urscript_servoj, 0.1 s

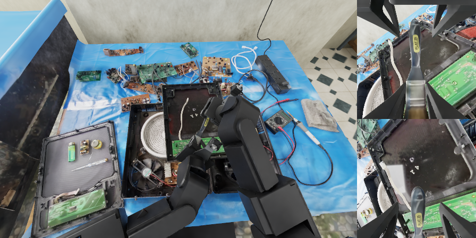R joints -7 1 22 -106 -16 -50 78, 501 -89 197, 43 26 -87, -35 -83 -42, 59. L joints 0 -8 -65 93 -26 39 -44, 423 -41 165, 89 -16 -42, -35 -83 -42, 28. Torso joints 33. Base. Camera 218 25 673, 50 -1 -87, 0 -100 0
servoj([-0.1219, 0.0148, 0.3918, -1.8572, -0.2853, -0.8782, 1.3692]) # right
rq_move(105) # right
servoj([0.0027, -0.1369, -1.1322, 1.6217, -0.4530, 0.6871, -0.7672]) # left
rq_move(183) # left
set_torso([0.033])
set_base([0.000, 0.000, 0.0000])

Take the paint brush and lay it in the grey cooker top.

servoj([-0.1228, 0.0299, 0.3918, -1.8849, -0.2518, -0.9027, 1.4453]) # right
rq_move(102) # right
rq_move(234) # left
set_base([0.000, 0.000, 0.0002])
